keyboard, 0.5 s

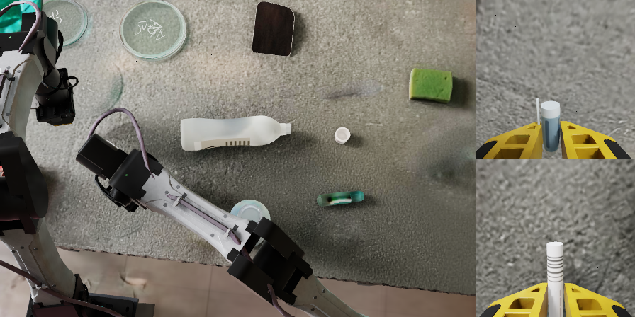R -208 1014 228, -20 97 16, 62 0 78, 10. L -356 984 372, -8 99 -8, -22 6 97, 11. Camera 1049, 0 96 27, 100 0 0

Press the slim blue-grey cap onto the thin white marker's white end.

R> d18 r29 s20 k5 q2 x10 L> a1 r70 s83 i14 e33 l7 x11
